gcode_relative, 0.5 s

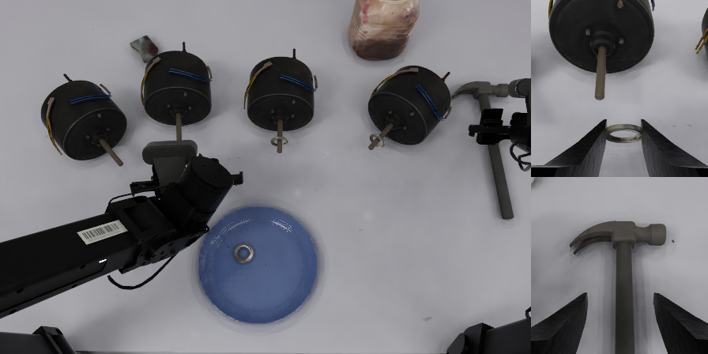R 412 -427 59, 73 -2 -68, -4 -100 0, 54. L 326 122 68, 82 8 -56, 9 -100 -1, 31. Camera -3 -8 701, 43 1 -90, 0 -100 -1

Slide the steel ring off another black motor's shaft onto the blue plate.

T1 G91 G1 X0.0 Y0.0 Z0.0 A0.0 B0.0 C0.0 S55.1
T2 G91 G1 X-96.3 Y-95.4 Z-4.1 A-2.6 B22.4 C-0.2 S16.3
